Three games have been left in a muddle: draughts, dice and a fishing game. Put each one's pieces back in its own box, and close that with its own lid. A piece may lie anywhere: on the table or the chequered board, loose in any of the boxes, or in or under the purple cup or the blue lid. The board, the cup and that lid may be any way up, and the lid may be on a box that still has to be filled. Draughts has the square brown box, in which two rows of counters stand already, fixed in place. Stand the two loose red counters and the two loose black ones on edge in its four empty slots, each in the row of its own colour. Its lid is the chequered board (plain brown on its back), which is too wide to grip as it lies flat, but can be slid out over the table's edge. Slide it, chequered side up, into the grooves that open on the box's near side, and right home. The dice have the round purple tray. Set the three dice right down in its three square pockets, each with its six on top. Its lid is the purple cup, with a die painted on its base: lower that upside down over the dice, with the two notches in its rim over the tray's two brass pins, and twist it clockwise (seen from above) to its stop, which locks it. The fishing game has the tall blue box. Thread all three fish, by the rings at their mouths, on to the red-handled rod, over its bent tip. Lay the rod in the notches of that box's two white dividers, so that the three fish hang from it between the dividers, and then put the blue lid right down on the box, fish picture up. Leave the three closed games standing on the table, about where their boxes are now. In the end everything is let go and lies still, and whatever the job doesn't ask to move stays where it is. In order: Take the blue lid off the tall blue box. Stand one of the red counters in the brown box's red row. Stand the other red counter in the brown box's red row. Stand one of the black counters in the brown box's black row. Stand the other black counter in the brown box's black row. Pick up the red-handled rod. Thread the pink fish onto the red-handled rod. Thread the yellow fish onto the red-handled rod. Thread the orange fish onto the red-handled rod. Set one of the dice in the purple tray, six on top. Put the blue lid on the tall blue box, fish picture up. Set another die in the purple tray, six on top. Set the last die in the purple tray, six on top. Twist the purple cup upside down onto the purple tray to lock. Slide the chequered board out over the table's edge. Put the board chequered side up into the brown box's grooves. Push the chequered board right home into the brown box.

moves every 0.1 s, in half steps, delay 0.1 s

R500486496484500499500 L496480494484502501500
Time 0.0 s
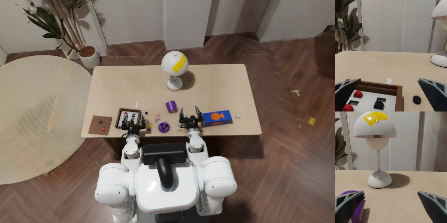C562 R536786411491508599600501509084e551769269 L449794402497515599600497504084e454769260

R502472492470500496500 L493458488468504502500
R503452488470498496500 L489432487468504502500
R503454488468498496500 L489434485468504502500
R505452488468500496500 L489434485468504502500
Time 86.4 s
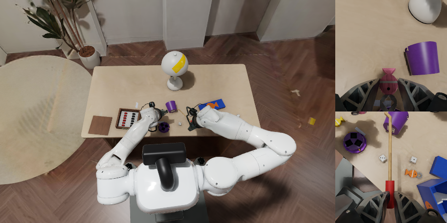C562 R541780379483593532574490567012e615704315 L491800408522585548592465520025e433761314

L517472515475482474490
L517474515475480476490
Re500484504 L517474515475480476490
Re498482506 L521474513475482476490e516478539
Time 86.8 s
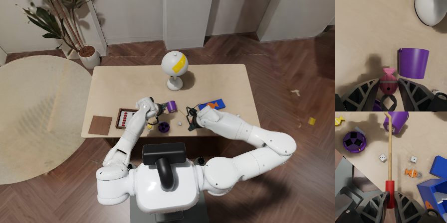C562 R540780379483593532574491567012e615704315 L494796409531588537582456536025e438759320

R502498502 L519476513473482476490e506472540
L517476515475482478490
L519478513475482476490
L525478510473482476490
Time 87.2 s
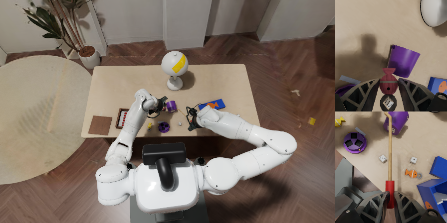C562 R540780379483593532574490567012e615702316 L499792411542587525569452555025e441755326

L523478509473480476490e496470532
L526478508475482476490e486470531
Re498482504 L516484507475482480490
Re498480504 L524486501473482478490
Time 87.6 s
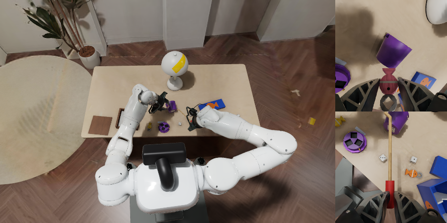C562 R540780379483593532574490567012e615701316 L505788412555582513550455574025e442750332

R504498502 L528482500473482476490e499484516
L526484496473482476490e489486511
L518492493475484478490
L521498485485490485490
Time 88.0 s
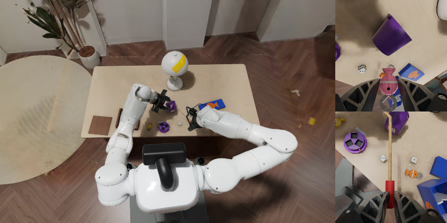C562 R540780379483593532574490567012e615700316 L510785410567574506534462586025e442749333

L519500483492494494490
L519498481e478500497
Re498482506 L517498485498498496490e472494500
Re498480506 L507504488
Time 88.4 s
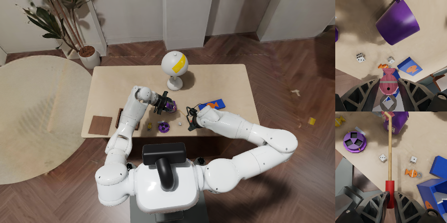C562 R540780379483593532574491567012e615699316 L513785407569572506530464588025e441750332

L511500489498500500490
L511500489
L513500487498500498490
L511500491e488498499
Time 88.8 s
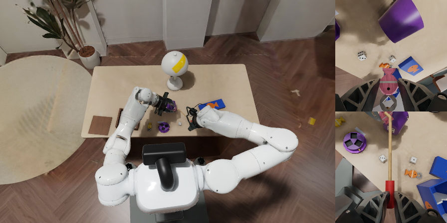C562 R541780379483593532574490567012e615697317 L515785405570571505530465589025e438750332

L506500494e488494501
L496502502
hold
hold
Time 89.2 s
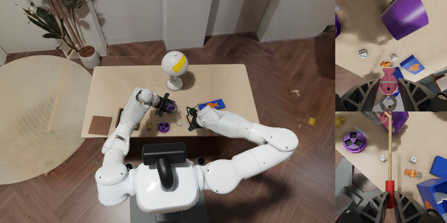C562 R541780379483593532574490567012e614697317 L515785405570572505530465589025e437749332

hold
hold
L506498496500498502490
L512496495502498506490
L518496493
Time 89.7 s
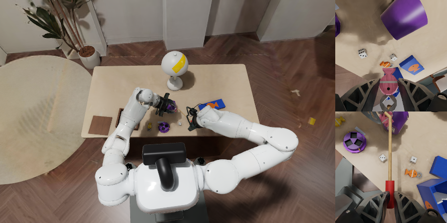C562 R541780379483593532574490567012e614697317 L516785405568573506529465589025e438749332

L520498493
L520498495500506498490
L520500497500512500490
L518500497500520500490e514474527
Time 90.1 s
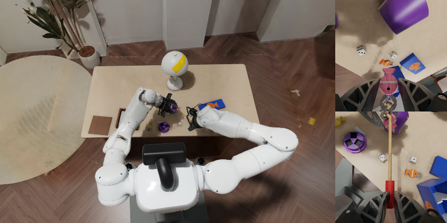C562 R541780379483593532574490567012e614697317 L520785404568573502535465587025e440747334

L516498497500524500490e516470531
L512502495500524502490
L517500489498526500490
L526500475498524500490
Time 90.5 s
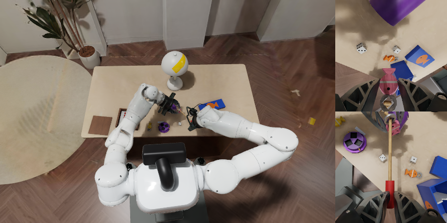C562 R541780379483593532574490567012e614697317 L523785402568573490550465579025e444743338

L534500466498520502490
L538502460500518500490
L534500466500514500490
L526500469500512500490
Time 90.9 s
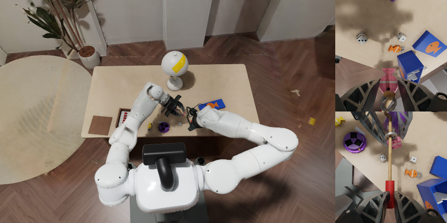C562 R541780379483593532574490567012e614697317 L528785396566573483558465574025e448742339

L524500473498510500490
L519504477498510500490
L515504481500508500490
L513504485500506500490
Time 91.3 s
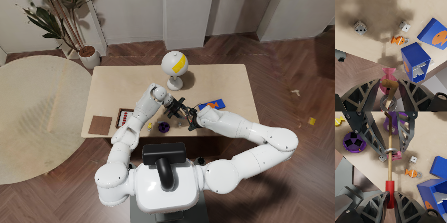C562 R541780379483593532574490567012e614697317 L532785392565573479562465570025e450742339

L513502487500508500490
L513504485498508500490
L511502487498506500490
L509502490
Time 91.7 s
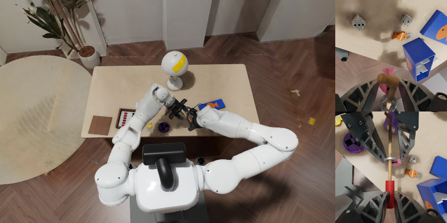C562 R541780379483593532574490567012e614697317 L534786389564573476565466568025e452742340

L504500494
hold
hold
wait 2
L502500498500502500516
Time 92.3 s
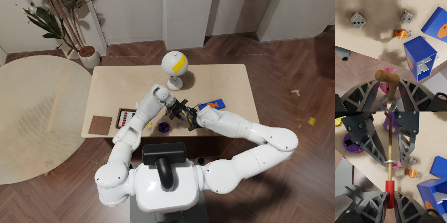C562 R541780379483593532574490567012e614697317 L535786389564573475565466567027e452742340

L502500498500502500516
L502500500500500500511
hold
hold
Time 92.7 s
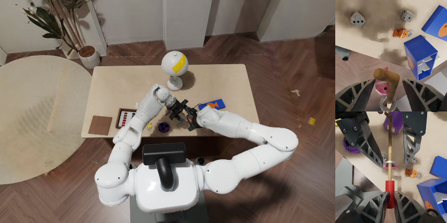C562 R541780379483593532574490567012e614697317 L535786389564573475566466567040e452742340

hold
L481498523
L459500546
L464498540
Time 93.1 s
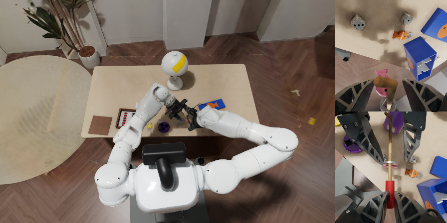C562 R541780379483593532574490567012e614697317 L530786394564573475566466567040e453739342

L466498540
L459498548
L449498557
L468496536
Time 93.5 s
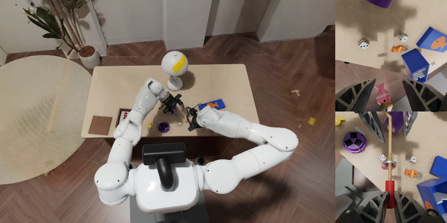C562 R541780379483593532574490567012e614697317 L523786402564573475566465567040e454733345

L466498532506500504500
L454502539514504507500
L462500532512502507500
L465504508517506511500
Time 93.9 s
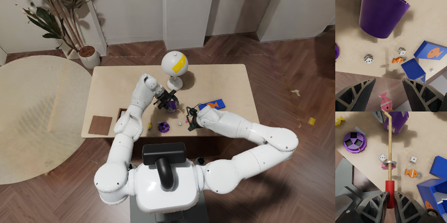C562 R541780379483593532574490567012e614697317 L516786408561577479568464564040e453729347

L458512494529510518500
L451520483533510518500e416566461
L457520477533512518500
L460520474533512518500
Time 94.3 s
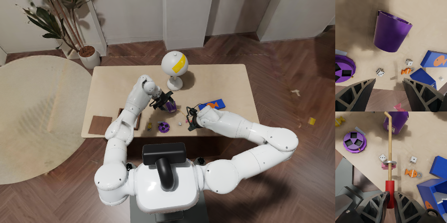C562 R541780379483593532574490567012e614697317 L505789407547588496578461549040e439737341

L460518472533512518500
L460520470533512518500e416504469
L462520470533512520500e418490471
L454522471533514524500
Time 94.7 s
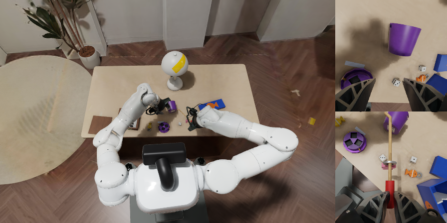C562 R541780379483593532574490567012e614697317 L497792403536592513585462535040e426740334

L462518470531514520500
L462522466531512518500
L462522466531512518500
L464524464531512518500e448496459
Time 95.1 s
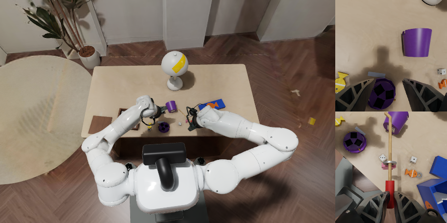C562 R541780379483593532574490567012e614697317 L488796398524590535594469517040e413740326

L464524466531512520500e450494459
L462526464531512520500
L466526464529512518500
L464530462529512520500
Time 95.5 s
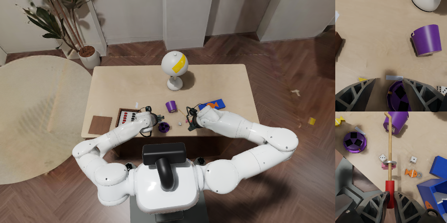C562 R541780379483593532574490567012e614697317 L480799393514582556598481503040e405740317

L466530464529510520500
L470534466525510518500
L476532472521510513500
L479528477517508511500
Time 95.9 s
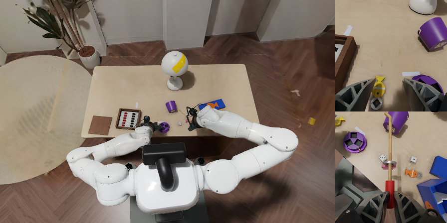C562 R541780379483593532574490567012e614697317 L475804389510572569599491495040e401741311

L487528485512504509500
L492526492508502506500
L494522498506502504500
L496520498506504504500
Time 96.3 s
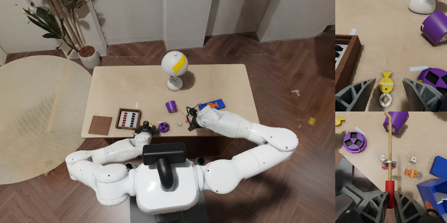C562 R541780379483593532574490567012e614697317 L473808388508567574600497492040e400741308

L496518500506502504500
L496518498506502504500
L498516498506502504500
L498514498
